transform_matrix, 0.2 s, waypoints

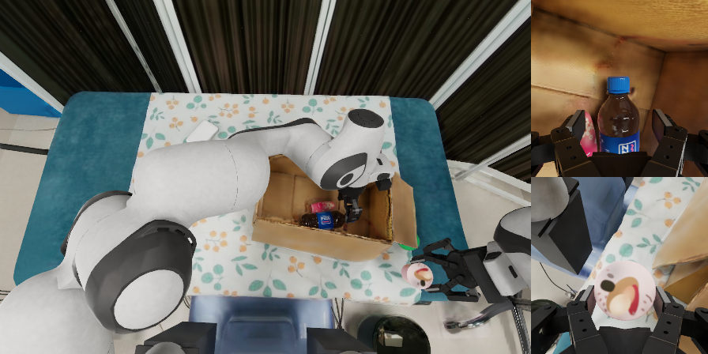R 271 -399 153, -14 54 -83, 91 39 11, 58. L 447 -235 95, -30 -12 -95, -94 -13 32, 66. Camera 244 -14 848, 36 2 -93, 4 -100 0
right matrix: -0.384 0.913 -0.136 0.271 0.745 0.394 0.539 -0.399 0.545 0.106 -0.831 0.153; gripper: 0.058
left matrix: 0.163 -0.939 -0.303 0.447 -0.984 -0.133 -0.116 -0.235 0.069 0.317 -0.946 0.095; gripper: 0.066

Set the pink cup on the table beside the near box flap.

right matrix: -0.199 0.975 -0.096 0.261 0.765 0.216 0.606 -0.399 0.612 0.047 -0.789 0.102; gripper: 0.018
left matrix: 0.163 -0.941 -0.295 0.450 -0.984 -0.134 -0.116 -0.228 0.070 0.309 -0.948 0.101
